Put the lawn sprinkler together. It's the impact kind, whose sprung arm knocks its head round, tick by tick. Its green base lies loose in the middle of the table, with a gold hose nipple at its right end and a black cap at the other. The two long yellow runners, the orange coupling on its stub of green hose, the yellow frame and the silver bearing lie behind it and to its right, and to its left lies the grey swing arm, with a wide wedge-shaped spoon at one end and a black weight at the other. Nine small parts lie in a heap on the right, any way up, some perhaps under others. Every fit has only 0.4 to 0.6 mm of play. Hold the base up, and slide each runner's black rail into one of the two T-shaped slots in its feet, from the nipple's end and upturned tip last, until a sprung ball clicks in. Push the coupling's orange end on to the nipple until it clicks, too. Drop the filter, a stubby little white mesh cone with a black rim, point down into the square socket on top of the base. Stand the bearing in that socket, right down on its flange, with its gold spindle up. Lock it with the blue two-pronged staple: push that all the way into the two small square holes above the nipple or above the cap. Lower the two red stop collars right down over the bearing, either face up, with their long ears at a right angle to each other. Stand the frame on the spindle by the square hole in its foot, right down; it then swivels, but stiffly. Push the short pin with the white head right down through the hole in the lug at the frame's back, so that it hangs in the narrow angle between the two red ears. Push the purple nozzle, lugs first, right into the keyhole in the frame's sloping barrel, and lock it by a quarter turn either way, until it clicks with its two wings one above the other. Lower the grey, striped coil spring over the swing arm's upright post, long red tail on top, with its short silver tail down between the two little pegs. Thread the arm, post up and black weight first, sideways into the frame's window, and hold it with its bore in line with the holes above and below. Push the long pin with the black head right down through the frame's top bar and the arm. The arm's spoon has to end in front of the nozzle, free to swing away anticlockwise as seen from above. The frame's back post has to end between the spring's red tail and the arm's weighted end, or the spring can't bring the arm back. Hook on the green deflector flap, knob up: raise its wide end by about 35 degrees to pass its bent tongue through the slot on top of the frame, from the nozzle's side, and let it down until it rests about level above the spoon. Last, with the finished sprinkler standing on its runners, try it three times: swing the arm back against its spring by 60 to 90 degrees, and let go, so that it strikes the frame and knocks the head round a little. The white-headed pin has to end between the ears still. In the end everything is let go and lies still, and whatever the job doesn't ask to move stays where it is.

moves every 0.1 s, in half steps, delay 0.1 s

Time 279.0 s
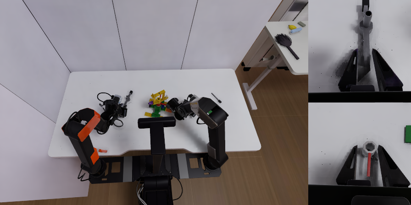C561 R574727374564549560569498428028 L460726374529560575594496467018

R505498497500502500479 L503500501500502500488
R504498498498502501481 L501500502501500502490
R501498502500500500481 L500500500500500500490
R501500502501500502481 L502500499500500500490
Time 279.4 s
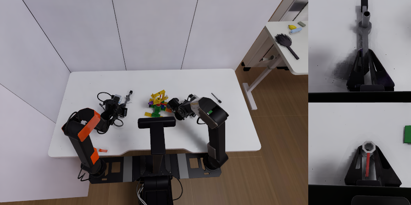C561 R575727373564549559569498427020 L460726374529560574594496466010

R500480500 L500482500
R500462500 L499464498
R495448503 L500448500
R491444505506498504490 L501438506506500499490
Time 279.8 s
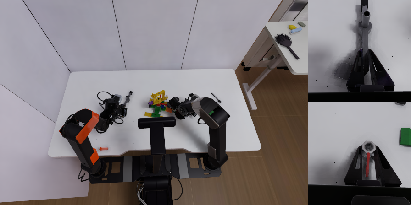C561 R575724373564550558568496427020 L460725373529563572594496466010

R493462504506498504490 L502454508508500498490
R495480503 L503474505506500499490
R496492502 L501490502
R496494502 L501492502
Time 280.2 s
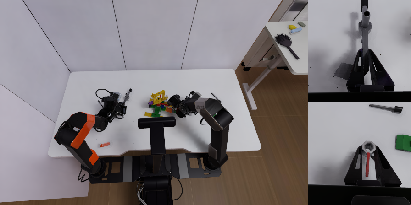C561 R575719373564550559568499427020 L460719373529562573594496466010

R496494502 L500490504
R496496502 L500490504
L500490504
L499492503
